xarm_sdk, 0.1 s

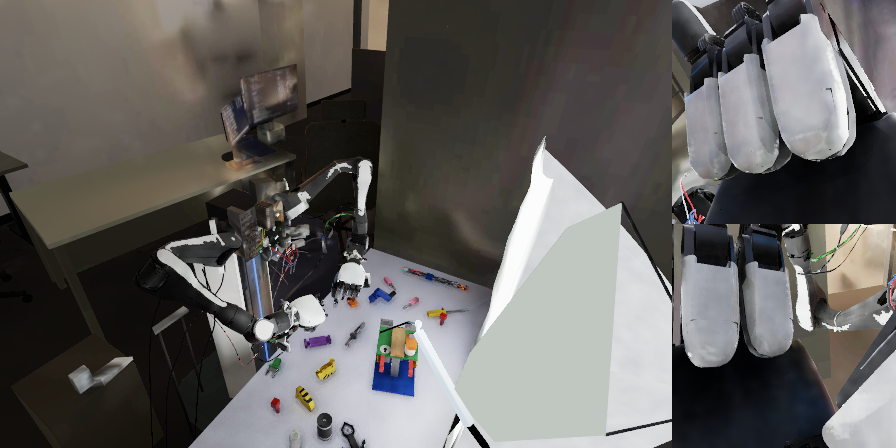R 215 -114 201, -68 52 -52, -58 -82 -6, 95, tips 28 134 76, 31 13 84, 22 77 10, 38 76 -3, 52 74 -17. L 219 99 105, -56 -53 -64, 56 -81 19, 46, tips 32 -103 76, 33 -32 79, 21 -71 12, 36 -70 -1, 51 -70 -13. Camera 782 -809 1092, -45 72 -53, 85 53 0
right.set_servo_cartesian([215.1, -113.9, 200.7, -173.0, 58.4, -29.2])
right.set_gripper_position(850)
right.move_thumb(28.2, 134.0, 75.8)
right.move_index(30.7, 12.5, 83.8)
right.move_middle(22.3, 77.3, 9.8)
right.move_ring(38.3, 75.7, -3.1)
right.move_little(51.8, 74.1, -17.4)
left.set_servo_cartesian([218.7, 99.2, 105.1, 163.8, 48.4, 22.6])
left.set_gripper_position(413)
left.move_thumb(31.7, -103.2, 75.5)
left.move_index(32.6, -32.1, 78.5)
left.move_middle(21.3, -70.9, 11.7)
left.move_ring(35.5, -69.9, -0.6)
left.move_little(51.1, -69.6, -12.6)

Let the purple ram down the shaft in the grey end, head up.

right.set_servo_cartesian([215.1, -113.9, 200.7, -173.0, 58.5, -29.3])
left.set_servo_cartesian([204.2, 73.6, 79.1, 166.6, 45.6, 28.6])
left.set_gripper_position(384)
left.move_thumb(31.6, -104.0, 75.7)
left.move_index(32.5, -31.3, 78.7)
